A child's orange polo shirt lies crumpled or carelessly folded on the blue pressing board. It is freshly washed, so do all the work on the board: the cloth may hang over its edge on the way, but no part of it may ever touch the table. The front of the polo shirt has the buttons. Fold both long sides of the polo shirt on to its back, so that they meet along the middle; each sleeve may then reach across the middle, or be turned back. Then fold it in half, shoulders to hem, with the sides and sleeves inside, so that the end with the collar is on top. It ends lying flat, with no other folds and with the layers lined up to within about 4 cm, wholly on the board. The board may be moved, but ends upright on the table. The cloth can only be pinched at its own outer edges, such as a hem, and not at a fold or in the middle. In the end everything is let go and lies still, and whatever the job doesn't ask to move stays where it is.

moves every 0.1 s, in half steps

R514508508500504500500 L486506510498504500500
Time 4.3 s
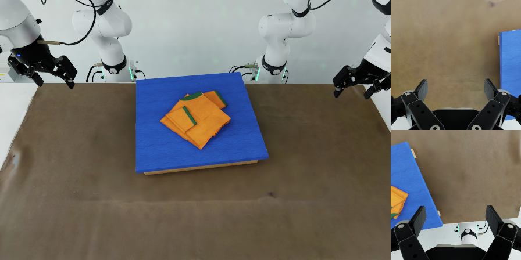C555 R408630375503600507401502511088e402584486 L617638378497600504400497503087e608586493

R528516515502508500500 L471512517498508500500
R551530528502514498493 L449522532496514502495
R569538538504518498493 L431528546494518502495
R577542546502520498494 L424530556490520504495
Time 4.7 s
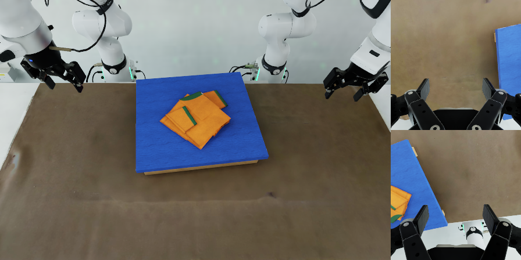C555 R414634377503599510401502516081e403584487 L611641379498600504400497508083e607585496

R580540552502522496495 L420530566490522504495
R580538556500524496495 L420530570490522506500
R576538558500524496495 L420532570490522506500
R576540560500524496495 L420534568488522506500
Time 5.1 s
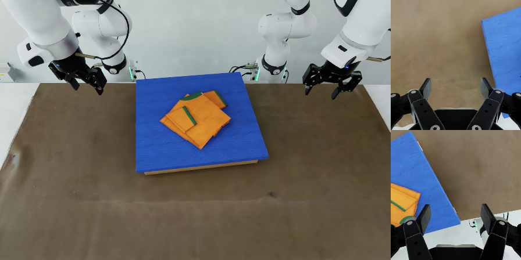C555 R426641383505599512404502526076e404583491 L599646387497600502402497519078e605584505

R576542560500524496495 L420534568488522506500
R576542558500524496500 L420534566490522506500
R574542558500524496495 L422534566490522506492
R574540558500524496495 L422534566490522506492
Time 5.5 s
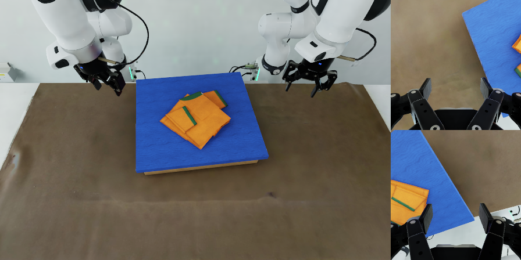C555 R438648389507599514407502537069e405582495 L587651394496600499404496529074e604583514

R574540556500524496495 L422534564488522508493
R574540556500524496495 L422532564488522508500
R574540556502524496495 L422532564488522508500
R572540556502524496500 L424530564490522506500
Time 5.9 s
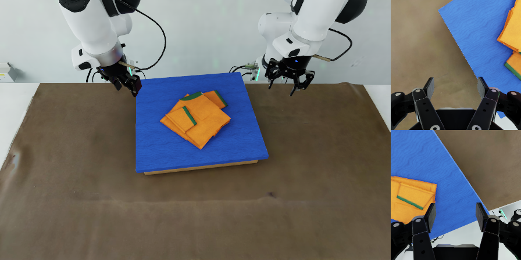C555 R450655396510598515411502546062e406582498 L574657402494600496408496540070e604584522

R572540554500526498494 L424530564490522506492
R572538554500526498495 L424530562490522506492
R572538554500524496495 L424530562488522506493
R572538554500524496495 L426530562488522508500
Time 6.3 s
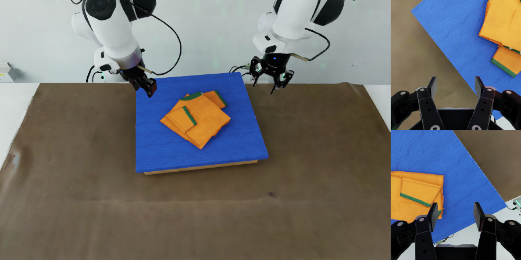C555 R462662402512598517417501556057e408582500 L562662409492599494413496549062e605585527

R570538554500524496495 L426530562488522508500
R570538552500526496500 L428530562490522508500
R570538552500526496495 L428528560490522506492
R570536552500526498500 L428528560490522506492
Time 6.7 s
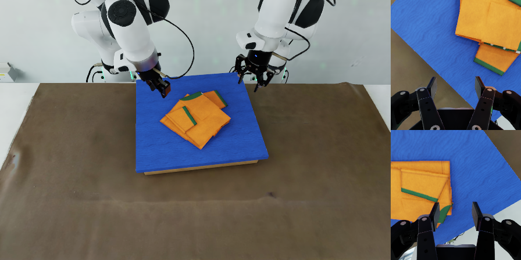C555 R473669409515597517423500564050e409582501 L550668417490599492419496559059e605585531

R570536552502524498500 L426528558490522506493
R563542546502522498500 L426528558490522508500
R557548540500520496500 L428528558488522508500
R551554534500520496500 L430528558488522508500
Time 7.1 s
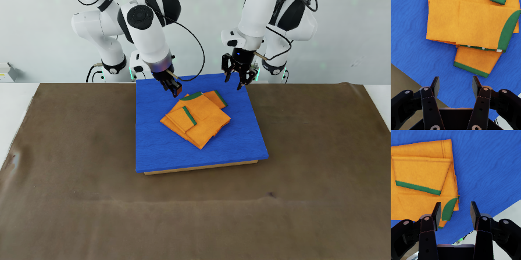C555 R483675415516597517430500571047e410582502 L538673424487599490426497567055e606586533

R535550523500514496500 L430528558490520506492
R522546515500510498500 L430526558490520506492
R514540506502508498500 L432524554490520506492
R510528502502506496500 L453516539492514506500
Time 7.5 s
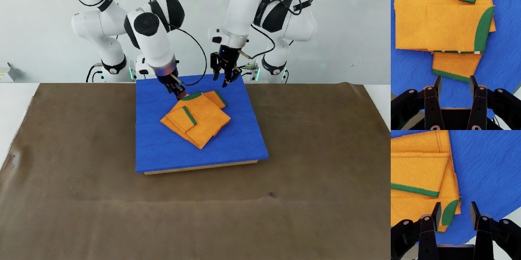C555 R485682417517597516432499574047e411582502 L527678432485598487433499575047e606586534

R510516500502506496500 L461522533494512506500
R512508500 L467526525496510506500
R510502500 L467530525496510506500
R510502500 L467532523496510506500
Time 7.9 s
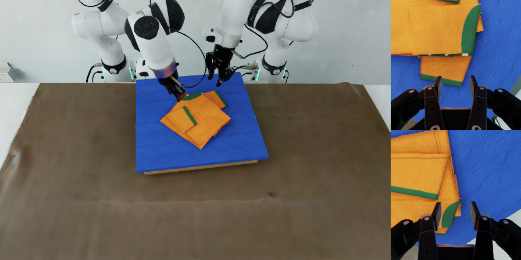C555 R486683417517597517433499574047e411582501 L522682435484598486437501578047e606586534

R510502500 L469528519498510506500
R508502500 L478520513498508506500
R504502502 L484518508500506504500
L488518506
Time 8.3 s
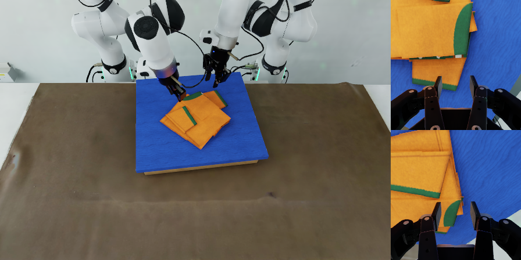C555 R487683418519597517434500575047e411582501 L520685437483597485439501579047e606586533

L490520506
L490522506
L492522506
L492518504
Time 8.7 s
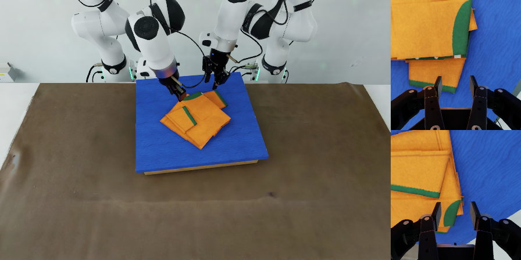C555 R487683418519597517434500575047e411582501 L520688437483598486439501580047e605585531

L492512504
L492506504
L492502504
L492502504
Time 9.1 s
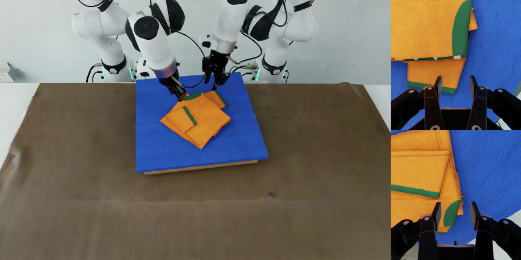C555 R487683418519597517434500575047e411582501 L519689437482597486440501580047e605585531

L494502504
L496502504
hold
hold
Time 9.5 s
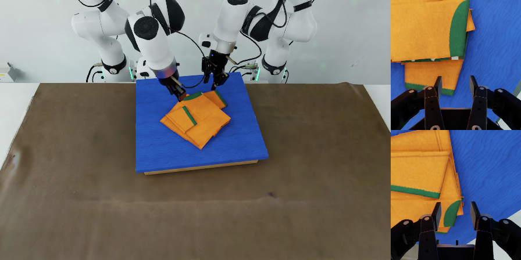C555 R487683418519597517434500575047e411582501 L518689438481597486440500580047e605585531

hold
hold
R500514500 L502514500
R500526500 L502526500
R500536500 L502536500
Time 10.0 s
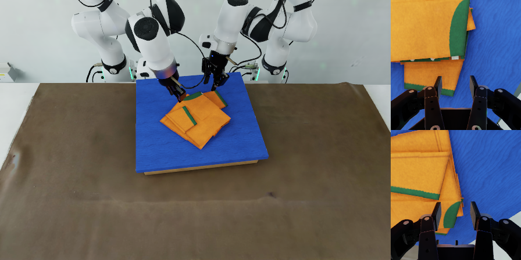C555 R486685418519597516435500576047e411582501 L519691438481597485440500580047e604585531

R502538500 L500538500
R502536498 L498532500
R504530496 L496526500
R504524496 L496520498
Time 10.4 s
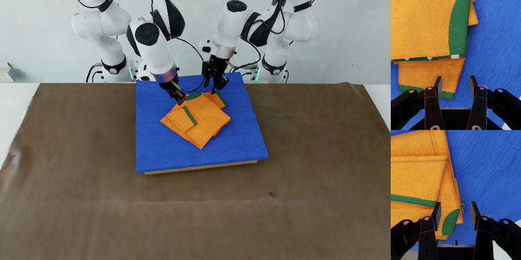C555 R486689418519597516435500576047e411582500 L519695438481597485440500580047e603585528

R504524496 L496520498
R504524498 L498520498
R504524498 L498520500
R504518498 L498514500
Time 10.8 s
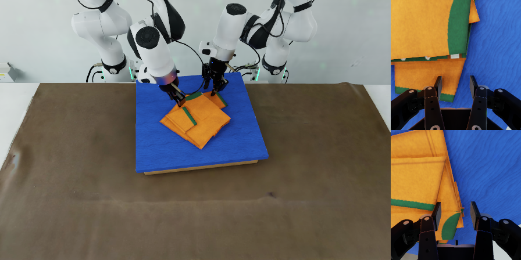C555 R486692418519597516435500576047e412583499 L519698438481597485440500580047e603585527

R504512498 L498508500
R504508498 L498504498
R504506496
R504506498
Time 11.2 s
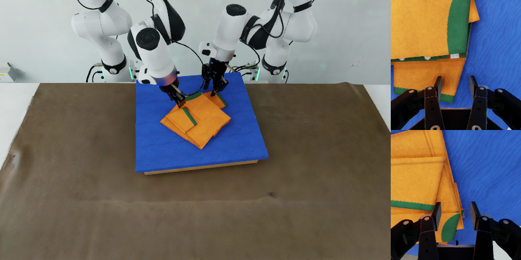C555 R486693418519597516435500576047e412583498 L519698438481597485440500580047e602584527

R502504498
R502502498
hold
hold
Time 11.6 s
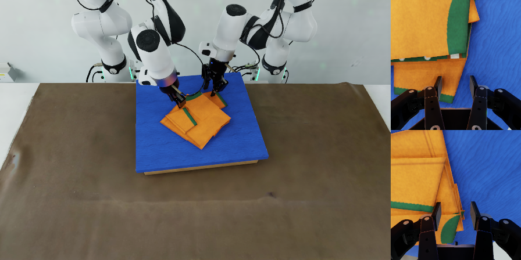C555 R486693418519597516434500575047e412583497 L519698438481597485440500580047e602584526

hold
hold
hold
hold
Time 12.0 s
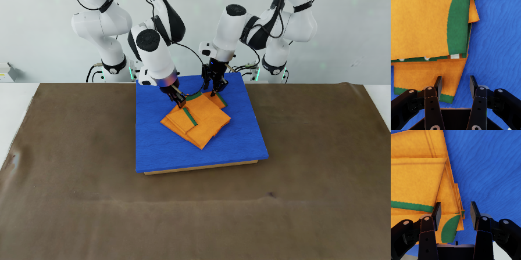C555 R487693417519597516434500575047e412583497 L519698438481597485440500580047e602584526

hold
R500504500 L498508500
R500510500 L500512500
R500510500 L500512500
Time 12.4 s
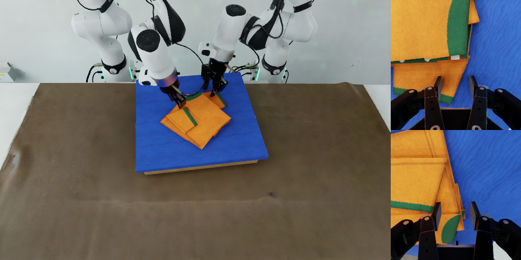C555 R487693417519597516434500575047e412583497 L518698437481597485440500580047e602584526

R500508500 L502512502
R500506500 L504512504
L504512504
L504512504
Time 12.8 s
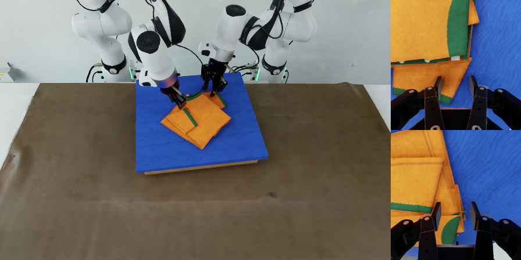C555 R487694417519597517434500575047e412583497 L518698437480597485440500580047e602584526

L504512504
L504512504
L504512504
L504512504
L504512504
L504512504
L504512504
L504512504
L504512504
L504512504
R498506500 L506512504
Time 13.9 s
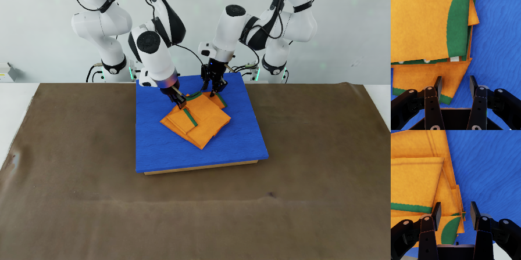C555 R487694417519597517434500575047e412583497 L518698437480597485440500580047e602584526

R498512500 L506512504
R498514502 L506512504
R500512502 L506512504
R500510504 L506512504
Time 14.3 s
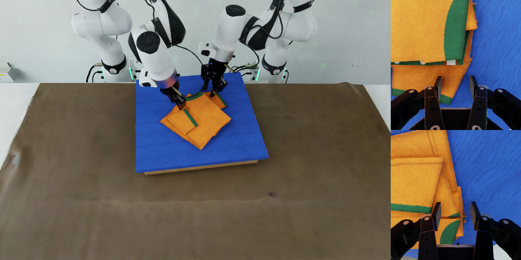C555 R487695417519597516434501576047e412583497 L518698437480597485440500580047e602584526

R500510504 L506512504
R498510504 L506512504
R498510504 L506512504
R498510504 L506512504
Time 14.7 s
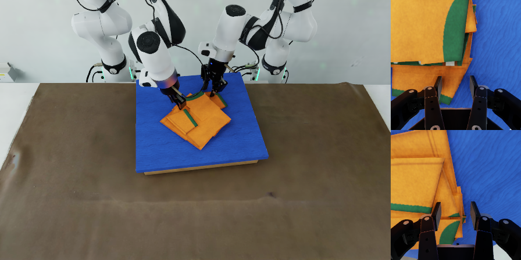C555 R487695417519597516434501575047e412583496 L518698437480597485440500580047e602584526

R498508504 L506512504
R498508502 L506512504
R498508502 L506512504
R500508502 L506512504
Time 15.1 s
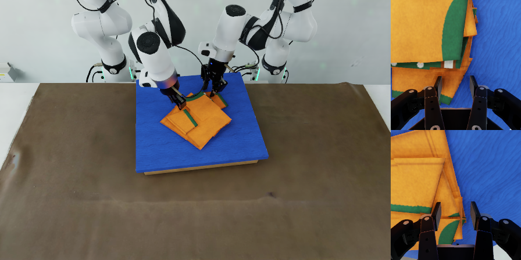C555 R487695417519597516434501575047e412583496 L518698437480597485440500580047e602584526

R500506504 L506512504
R500506504 L506512504
R500506504 L506512504
R500506504 L506512504
R500506504 L506512504
R500506504 L506512504
R500506504 L506512504
R500500504 L506508504
R500496504 L506504504
R500496504 L506504504
R500496504 L506504504
R500496504 L506504504
R500496504 L506504504
R500496504 L506504504
R500496504 L506504504
R500496504 L506504504
R500496504 L506504504
R500496504 L506504504
R500496504 L506504504
R500496504 L506504504
R500496504 L506504504
R500496504 L506504504
R500494504 L506504504
R500492504 L506504504
R500492504 L506504504
R500492504 L506504504
R500492504 L506504504
R500492504 L506504504
R500492504 L506504504
R500492504 L506504504
R500492504 L506504504
R500492504 L506504504
R500492504 L506504504
R500492504 L506504504
R500492504 L506504504
R500492504 L506504504
R500492504 L506504504
R500490504 L506504504
R500488504 L506504504
R500488504 L506504504
R498488504 L506504504
R498490504 L506504504
R498490504 L506504504
R498490504 L506504504
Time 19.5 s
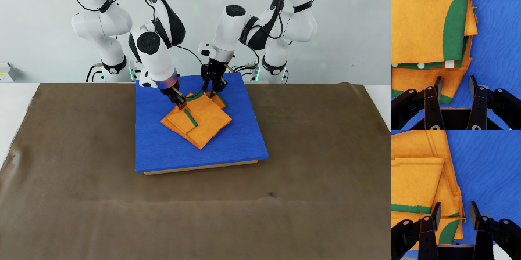C555 R487695417519597516434500575047e412583496 L518698437480597485440500580047e602584526

R498490502 L506504504
R498490500 L506504504
R498492498 L506504504
R498492498 L506504504
